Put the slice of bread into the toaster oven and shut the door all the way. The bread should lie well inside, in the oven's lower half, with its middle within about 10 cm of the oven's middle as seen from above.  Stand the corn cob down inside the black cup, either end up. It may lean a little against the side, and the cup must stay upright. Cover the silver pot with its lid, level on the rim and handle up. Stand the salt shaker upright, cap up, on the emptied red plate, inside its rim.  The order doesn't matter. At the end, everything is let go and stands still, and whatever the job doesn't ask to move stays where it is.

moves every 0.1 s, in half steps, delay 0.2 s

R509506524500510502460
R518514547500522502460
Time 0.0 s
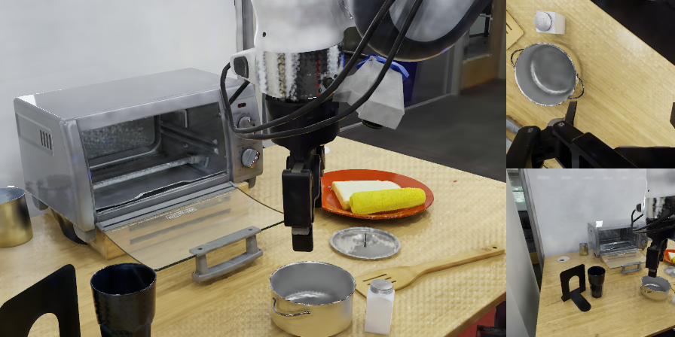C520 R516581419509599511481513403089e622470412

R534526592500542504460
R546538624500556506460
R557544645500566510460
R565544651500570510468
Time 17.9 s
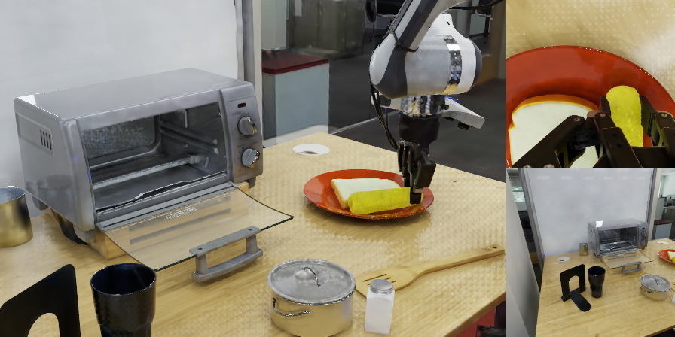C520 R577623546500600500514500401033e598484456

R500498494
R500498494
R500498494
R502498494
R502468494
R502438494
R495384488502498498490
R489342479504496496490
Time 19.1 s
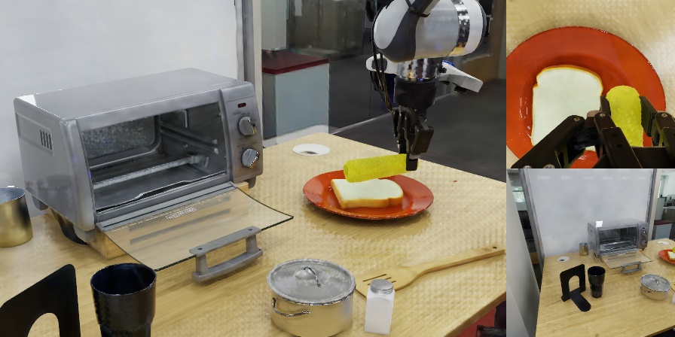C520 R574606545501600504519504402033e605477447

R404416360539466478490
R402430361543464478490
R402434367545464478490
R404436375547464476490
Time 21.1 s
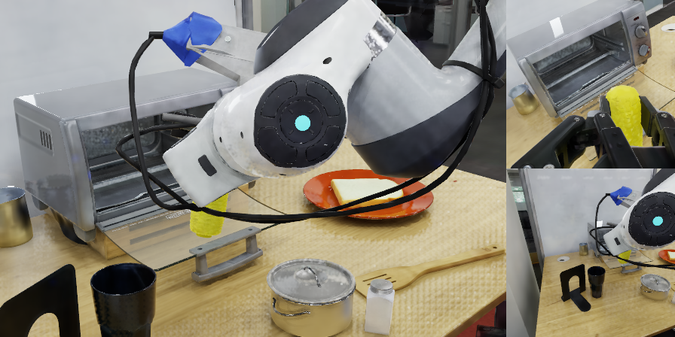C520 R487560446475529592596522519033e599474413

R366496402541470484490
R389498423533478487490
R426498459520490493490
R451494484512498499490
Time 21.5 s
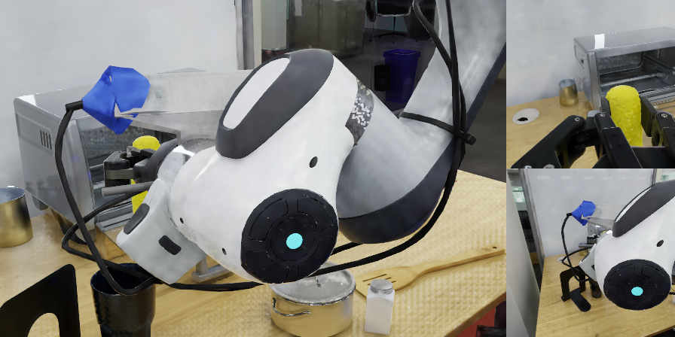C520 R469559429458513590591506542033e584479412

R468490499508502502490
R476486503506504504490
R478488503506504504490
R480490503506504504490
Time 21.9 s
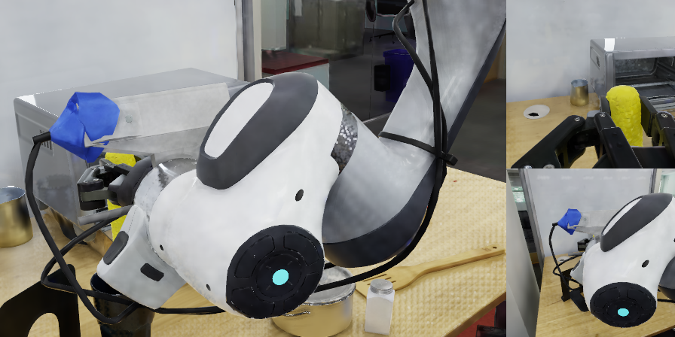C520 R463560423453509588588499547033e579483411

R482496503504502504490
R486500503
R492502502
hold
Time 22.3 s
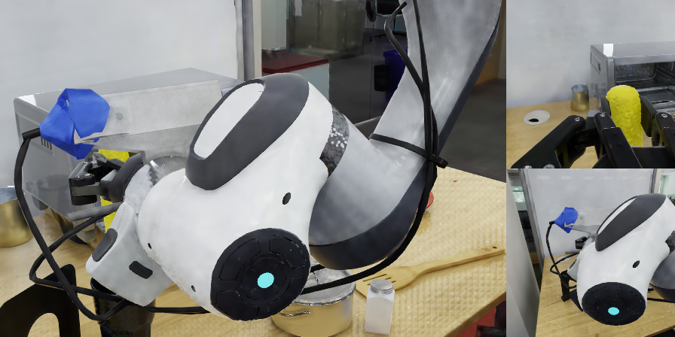C520 R461558423454507588589499546033e577484411

hold
R504498500
R504498500
R504498502
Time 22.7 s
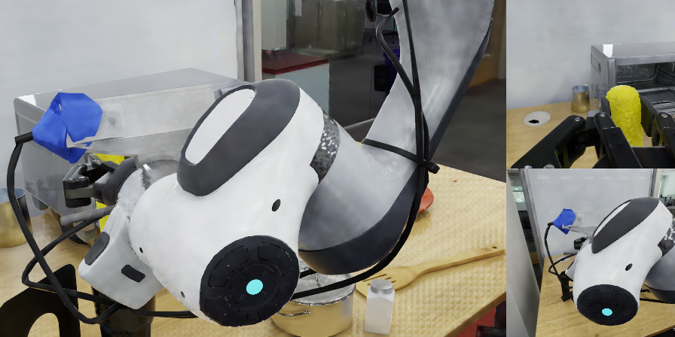C520 R460559424454506589589499546033e576485411

R504498502
R504498502
R504498502
R504498502
R504498502
R504498502
R504498500
R504498500
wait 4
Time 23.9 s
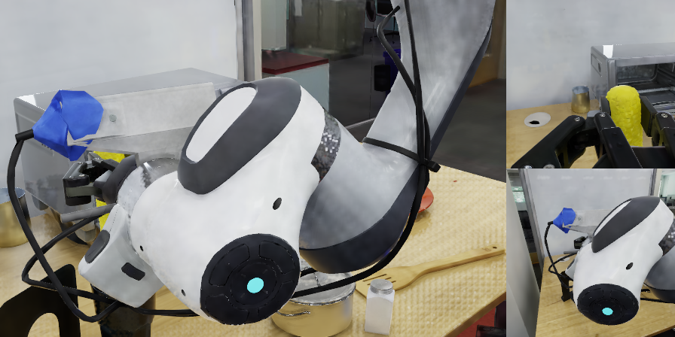C520 R460558424454506589589500546033e576485411

hold
hold
hold
hold
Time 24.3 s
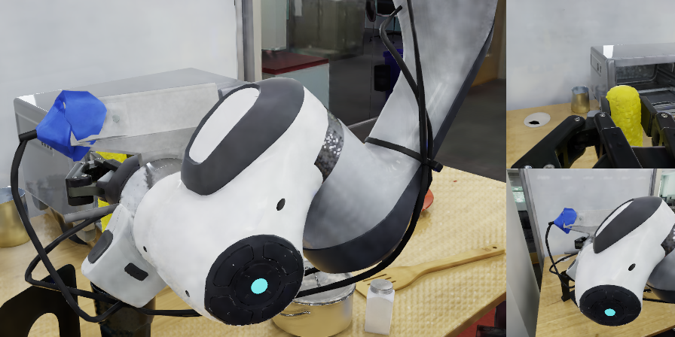C520 R460558424454506589589500546033e576485411

R498524498502500500490
R498548494504500502490
R496578494
R494600494
R492604496506502502490
R490600496506502502490
R490582496506502502490
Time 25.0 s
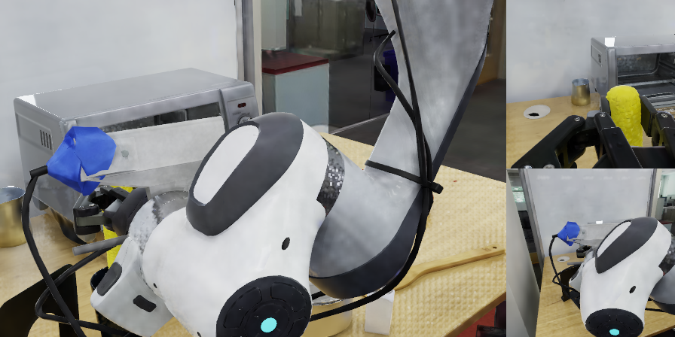C520 R461568424453506588588500547033e573487411

R488566493
R486554493
R486550493
R486548493
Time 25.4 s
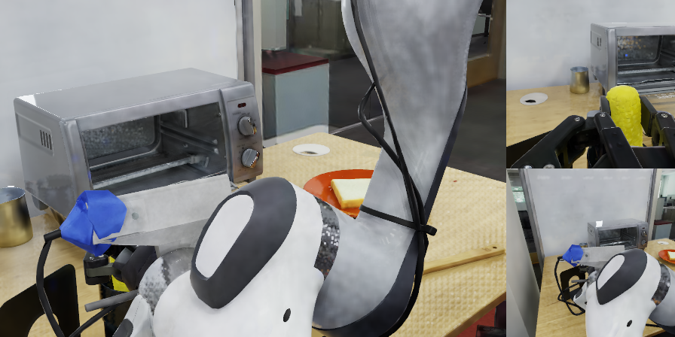C520 R462580424453505588588499547033e566493410

R488548493
R488536493
R488524493
R486512495
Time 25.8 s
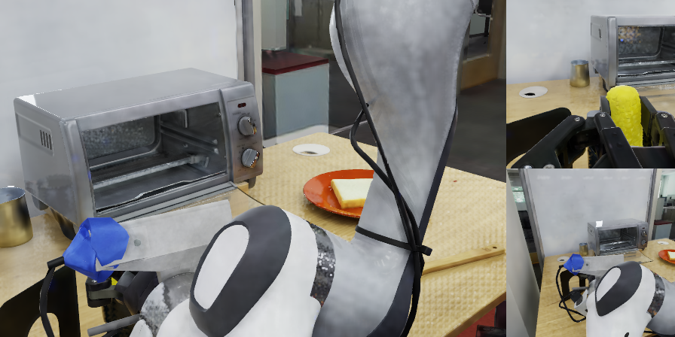C520 R462587424453505588588500547033e563496409

R486506495
R488506495
R492506496
R496504498
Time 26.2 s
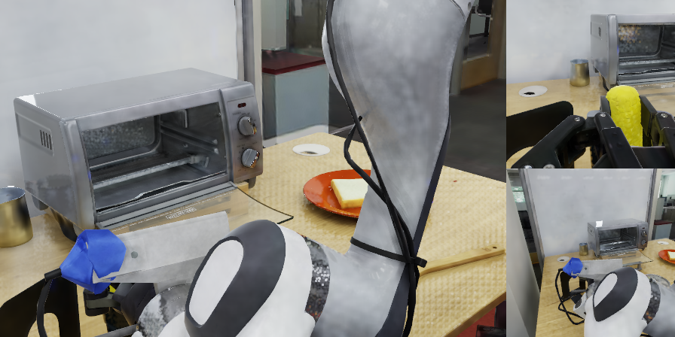C520 R461588423454504589589500546033e562498409

hold
hold
hold
hold
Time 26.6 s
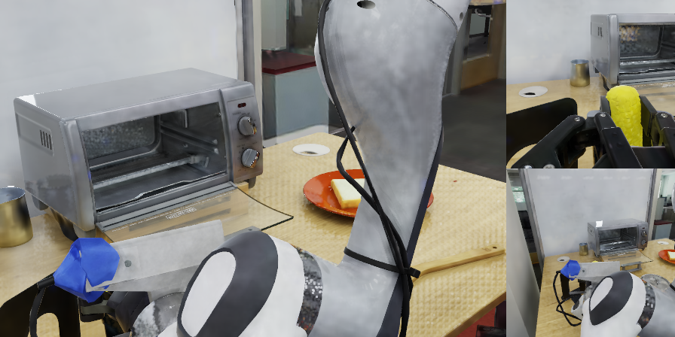C520 R461589423454503589589500546033e560500408

hold
hold
hold
hold
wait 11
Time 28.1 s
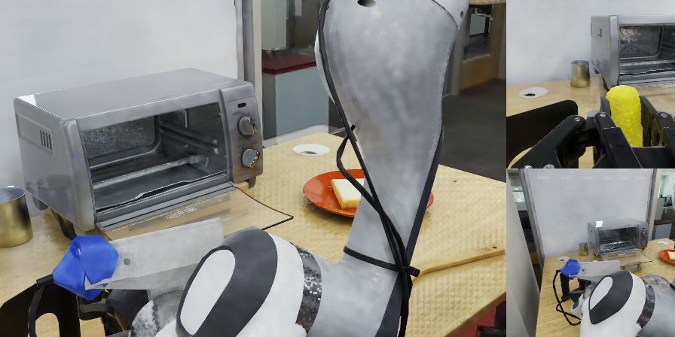C520 R460589423454503589589500546033e560500408

hold
hold
hold
hold
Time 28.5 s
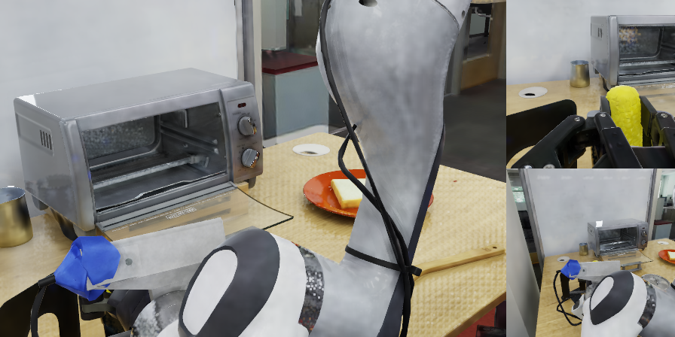C520 R461589423454503589589500546033e560500408

R500502500498500500528
R500502500498500500528
R500502500498500500528
R500504500498500500520
R500504500498500500511
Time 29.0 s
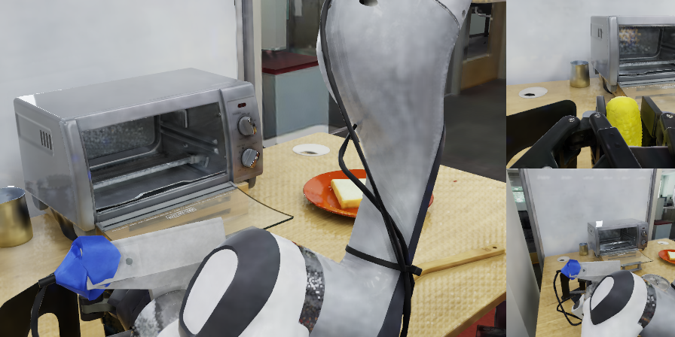C520 R461589423454503589589500546040e561500408

R500504500
R500504502
hold
hold
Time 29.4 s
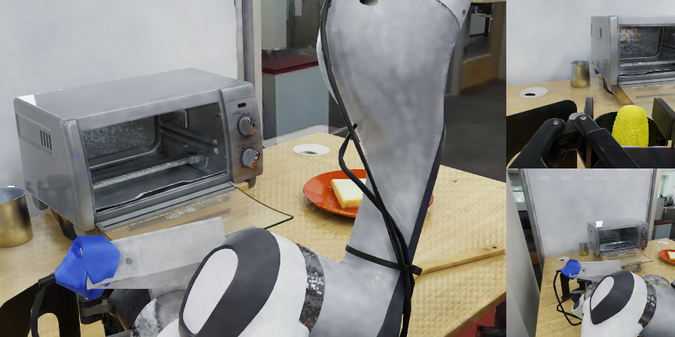C520 R461589423454503589589500546060e561500408

hold
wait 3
R502472494
R506446490
R529426519492510506460
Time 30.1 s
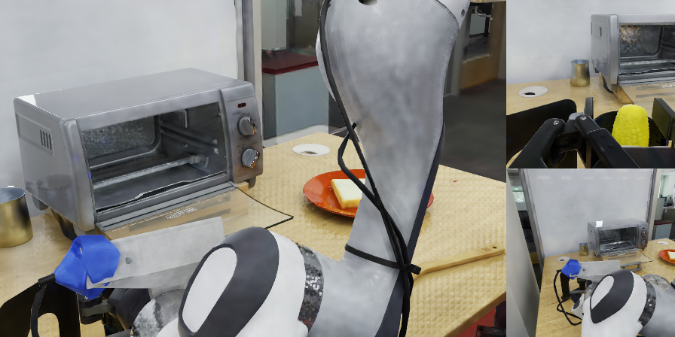C520 R461589423454503589589500546060e561499408

R556418551484518509460
R580446596473528517460
R594476626467532523460
R602504645463536526462
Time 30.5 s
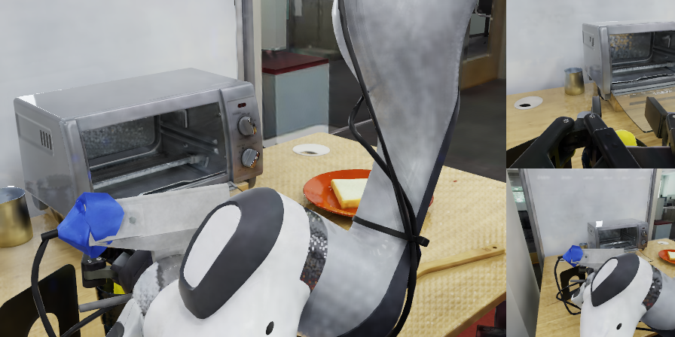C520 R464580427459506591591505541043e566494410

R605518647463538528472
R604520645463538530482
R602518641463538530492
R602516639462538532500
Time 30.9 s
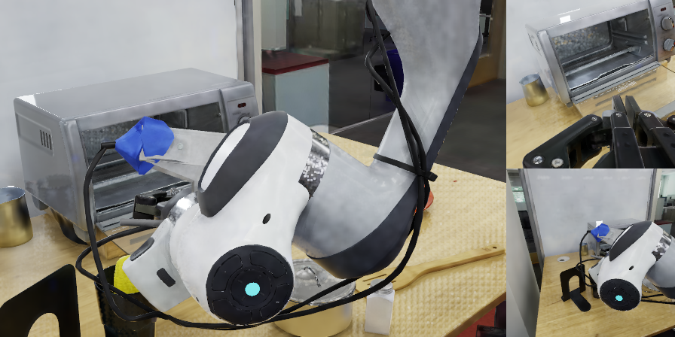C520 R478579449475519595595521521004e576485417

R602514637462540532500
R600512637462540532500
R598512635463540530500
R596512634465540530500
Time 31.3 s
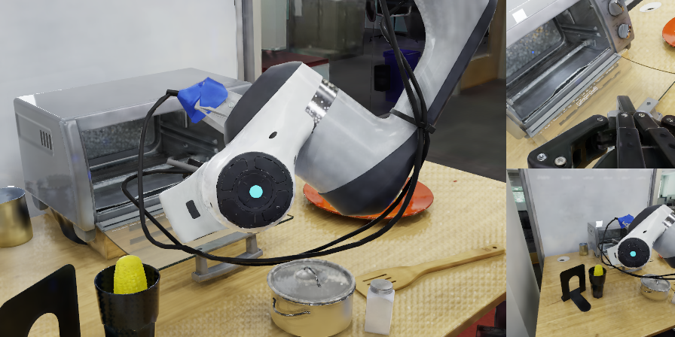C520 R491583469489533594594535499000e585479422

R594512634465540530500
R594514632465540530500
R592516632465540530500
R590516632465540530500
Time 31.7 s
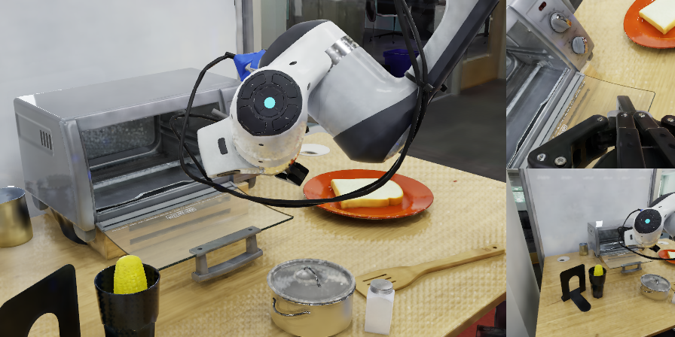C520 R507586494503553585583546469000e596475426

R586516634465540528500
R584516636465538526500
R582516638463536524500
R578516642465536524500
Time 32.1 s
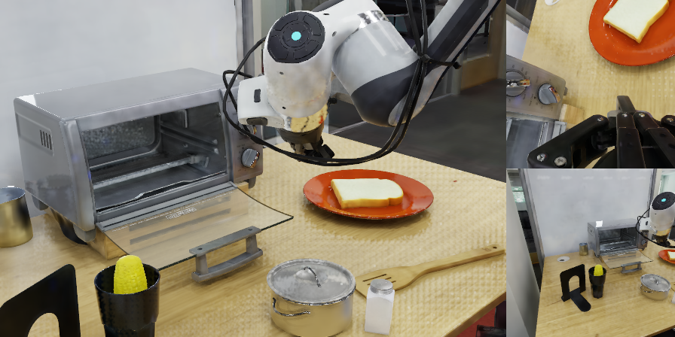C520 R523589515510569571565550443000e603473430

R573518647465536522500
R569524651465534522500
R567532655463534520500
R565538659463532520500
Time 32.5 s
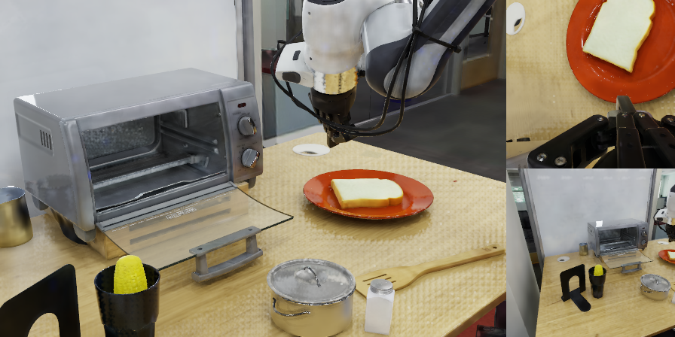C520 R538590536511583554543546422000e606474436

R563542661461532520500
R559546659463530520500
R559548655461530520500
R542546624465524514500
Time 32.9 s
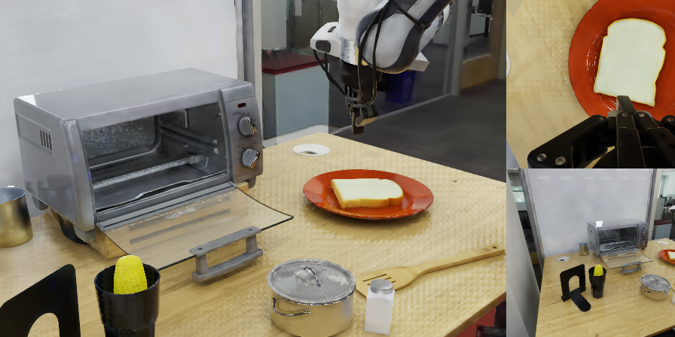C520 R552592557507593537519535408000e606477447

R522542597469516511500
R495538556476506507500
R477532525482500503500
R472528507486496499500
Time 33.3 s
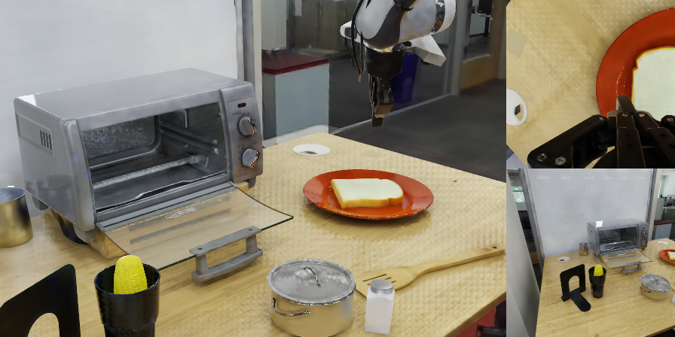C520 R564594576502597524502524403000e605483460

R474524497488494497500
R478524495488496497500
R482524493488496497500
R486522497490496498500
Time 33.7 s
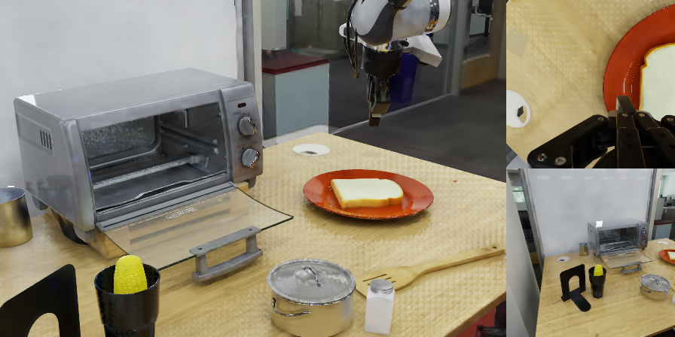C520 R563595579501598522501522402000e604486463

R492516502494496500500
R496508502
hold
R502496498
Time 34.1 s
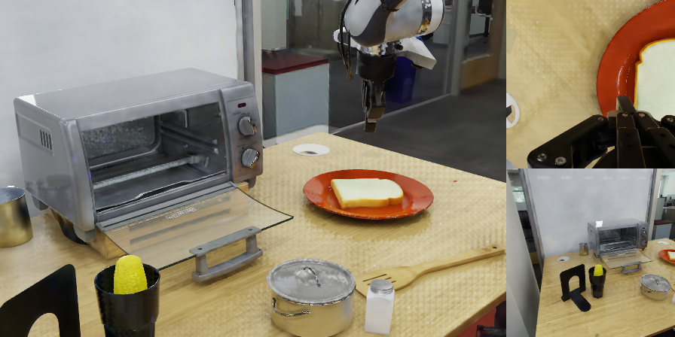C520 R561598578501598518502518402000e603488465

R502494498
R502496496
R502498496
R502498496
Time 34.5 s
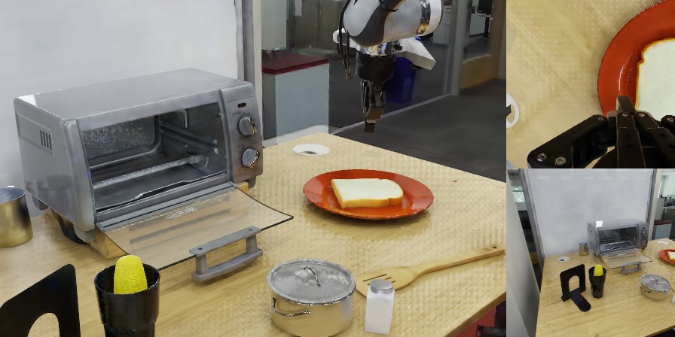C520 R561598579501598517503517402000e603488466

R502498496
R502498496
R502498496
R502498494
R502498494
R502498494
R502498494
R502500496
R502500496
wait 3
